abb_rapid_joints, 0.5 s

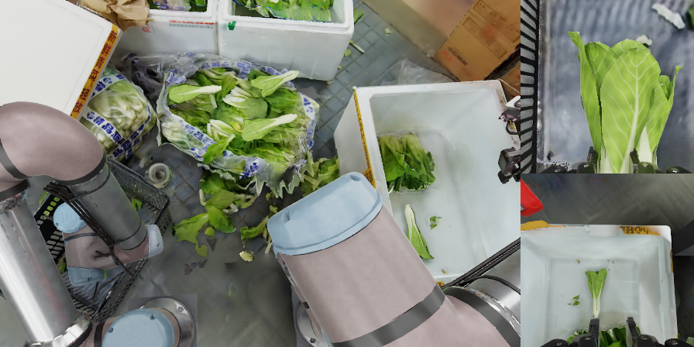R joints 25 -96 102 -91 -100 -65, 253 -548 597, -19 0 -98, -2 100 0, 27. L joints 102 -36 146 -200 -90 45, 275 394 97, 0 0 -100, 53 85 0, 28. Camera 72 3 1272, 31 -7 -95, -8 -100 5
T_ROB_R: MoveAbsJ [24.6,-96.5,101.8,-90.5,-100.4,-65.3], vmax, fine, tool0;
T_ROB_R: g_MoveTo 26.6;
T_ROB_L: MoveAbsJ [102.0,-36.1,146.1,-199.7,-89.6,44.8], vmax, fine, tool0;
T_ROB_L: g_MoveTo 28.1;

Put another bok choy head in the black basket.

T_ROB_R: g_MoveTo 26.8;
T_ROB_L: MoveAbsJ [101.9,-52.3,149.3,-186.6,-89.6,44.7], vmax, fine, tool0;
T_ROB_L: g_MoveTo 50.4;
